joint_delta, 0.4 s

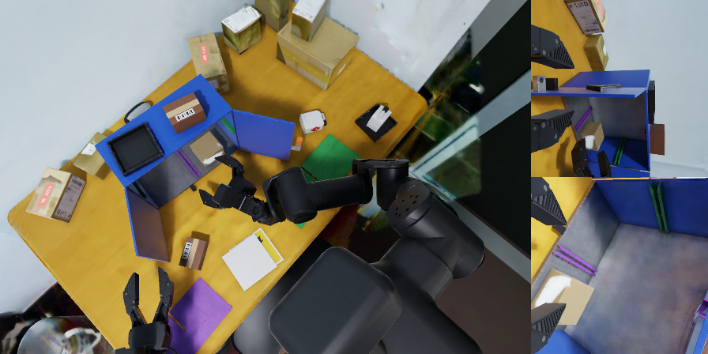R joints -15 -33 45 -123 -40 45 -48, 505 -81 86, 88 10 -46, 25 -92 29, 100. L joints 54 61 16 -131 45 -9 -3, 388 211 176, 81 -55 -21, -56 -83 0, 56. Camera 163 26 1028, 21 -22 -95, -73 -69 0

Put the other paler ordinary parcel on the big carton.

R606595475691627137446501 L500500500500500500500501
